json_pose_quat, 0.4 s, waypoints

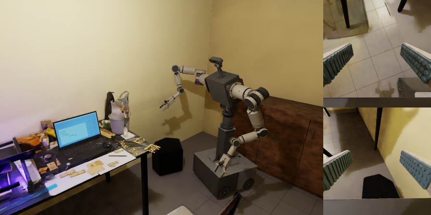R 594 -431 76, 76 -9 -64, -4 -100 9, 76. L 438 435 -238, 52 1 -85, -1 -100 -2, 75. Base. Camera 1447 1625 911, -36 -87 -34, -92 39 0
{"right": {"position": [0.594, -0.431, 0.076], "rotation": [0.049, 0.907, 0.003, 0.419], "gripper": 0.076}, "left": {"position": [0.438, 0.435, -0.238], "rotation": [0.006, -0.963, 0.007, -0.271], "gripper": 0.075}, "base": [0.000, 0.000, 0.000]}

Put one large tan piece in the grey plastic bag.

{"right": {"position": [0.605, -0.276, 0.096], "rotation": [-0.136, 0.858, -0.185, 0.460]}, "left": {"position": [0.438, 0.434, -0.238]}}
